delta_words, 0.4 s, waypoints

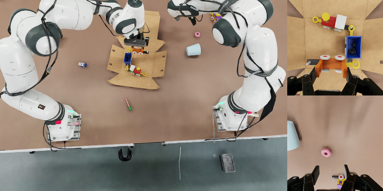R 318 1023 862, 48 88 -3, -26 18 95, 60. L -51 1019 657, 0 100 -4, -99 0 14, 67. Camera 1139, -1 95 31, 100 1 0

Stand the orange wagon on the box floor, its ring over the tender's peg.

R right 46 down 2 away 41 tipaway 4 cw 5 tipright 7 open 1 L right 3 down 22 away 19 tipaway 2 cw 1 close 41
